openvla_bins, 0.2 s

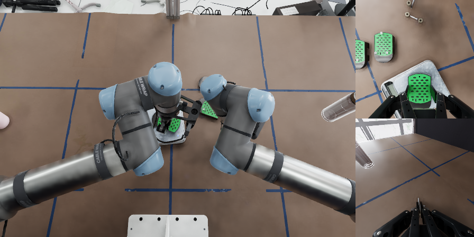R 259 90 772, 52 58 62, -54 79 -29, 6. L -32 10 767, -1 34 94, -35 88 -32, 60. Camera 786, 1 -33 -94

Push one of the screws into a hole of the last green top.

95 108 118 152 86 135 0 128 128 128 128 128 128 144
